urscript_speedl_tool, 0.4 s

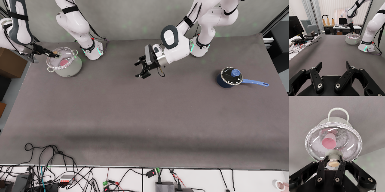R -794 746 666, 27 88 39, -82 0 58, 48. L -88 638 416, -86 50 -8, -9 0 100, 88. Camera 935, -4 94 35, 100 4 0

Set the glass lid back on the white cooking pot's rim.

speedl(in_tool([0.002, -0.001, 0.002, 0.00, 0.00, 0.00]), a=5) # right
rq_move(234) # right
speedl(in_tool([0.000, 0.000, 0.000, 0.00, 0.00, 0.00]), a=5) # left
rq_move(1) # left
